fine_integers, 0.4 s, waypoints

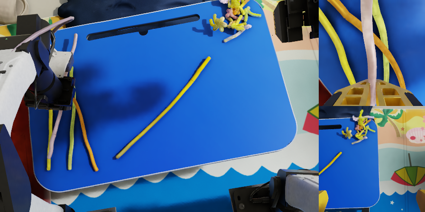R 269 -271 303, 47 -1 -89, 1 -100 1, 94. L 279 212 45, -7 0 -100, -23 -97 2, 3. Camera 5 2 847, 28 -1 -96, -15 -99 -4
26915,-27148,30300,30432,109,7508,9400,27875,21218,4514,31114,-3583,-1037,304

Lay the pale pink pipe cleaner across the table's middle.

26929,-27146,30315,30430,104,7522,9400,28893,20756,6308,31160,-3435,-140,10
